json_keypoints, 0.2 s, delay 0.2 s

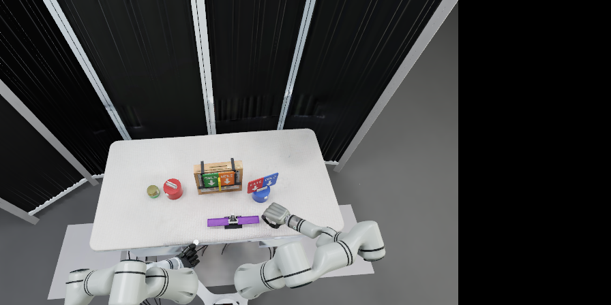R 261 -241 22, -34 33 -88, 70 71 0, 0, tips -12 101 98, -31 107 128, -29 87 77, -41 86 60, -60 81 54. L 201 105 0, 91 -41 -1, -1 1 -100, 0, tips 13 98 101, 39 103 131, 36 84 80, 49 85 63, 64 81 53. Camera -121 -46 1233, 55 -2 -83, -6 -100 -1
{"right": {"points": [301.4, -280.6, 128.1, 253.9, -247.8, 22.4, 268.0, -233.6, 22.3], "thumb": [-12.0, 101.4, 98.2], "index": [-30.5, 106.8, 128.4], "middle": [-28.6, 86.8, 77.4], "ring": [-40.9, 85.9, 60.0], "little": [-59.8, 80.7, 54.4]}, "left": {"points": [91.2, 154.2, 1.3, 200.5, 104.8, -9.8, 200.6, 104.6, 10.3], "thumb": [12.8, 98.0, 101.0], "index": [38.9, 102.6, 131.3], "middle": [35.5, 84.2, 80.4], "ring": [48.5, 85.3, 63.3], "little": [64.3, 81.2, 53.4]}}

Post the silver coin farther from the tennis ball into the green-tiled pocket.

{"right": {"points": [301.5, -280.4, 128.1, 254.1, -247.7, 22.4, 268.1, -233.4, 22.4], "thumb": [-12.1, 101.3, 98.4], "index": [-30.5, 106.4, 128.2], "little": [-59.9, 80.7, 54.5]}, "left": {"points": [92.3, 152.2, 2.0, 201.3, 102.3, -15.5, 201.5, 102.4, 18.2], "little": [64.2, 81.2, 53.3]}}
